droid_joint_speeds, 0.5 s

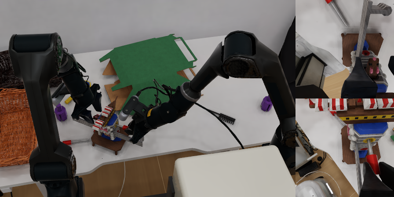R joints 68 122 -54 37 -17 -29, 196 99 117, 35 52 -78, 83 -56 0, 16. L joints -8 111 -52 -20 39 -51, 274 213 114, -14 -21 -97, 83 -56 0, 49. Camera -399 157 989, 63 -12 -77, -19 -98 0

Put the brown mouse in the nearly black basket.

[0.00, 0.00, 0.00, 0.00, 0.00, 0.00, 1.00, -0.02, 0.00, 0.01, 0.00, -0.01, 0.00, 0.93]
